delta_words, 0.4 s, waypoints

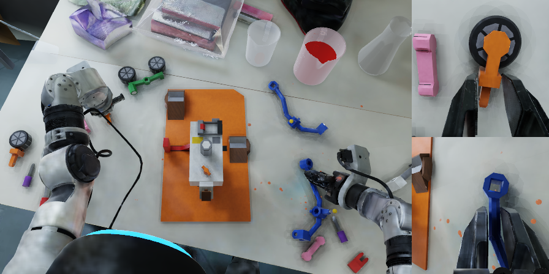R 233 659 176, -46 69 56, 84 55 2, 10. L -244 658 334, -14 97 21, 84 1 55, 18. Camera 682, 0 93 37, 100 0 0

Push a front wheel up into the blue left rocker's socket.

R left 16 up 43 away 14 tipaway 7 ccw 11 tipright 15 close 10 L close 15
